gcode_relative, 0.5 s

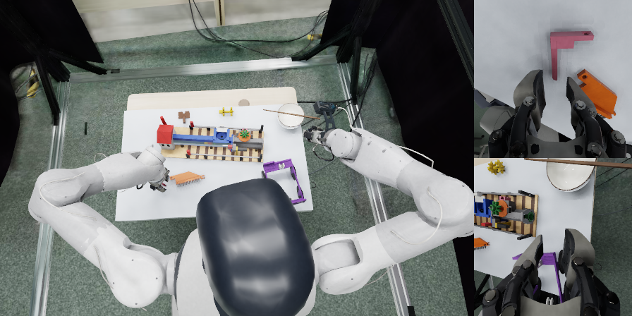R 459 -271 204, 55 30 -78, 0 -93 -36, 23. L 344 296 27, -1 2 -100, 81 -59 -2, 26. Camera 9 16 1235, 33 -2 -94, -5 -100 0

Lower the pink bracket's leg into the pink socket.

T1 G91 G1 X0.0 Y0.0 Z0.0 A0.0 B0.0 C0.0 S23.3
T2 G91 G1 X0.5 Y0.6 Z-10.5 A0.2 B0.0 C-0.2 S25.1
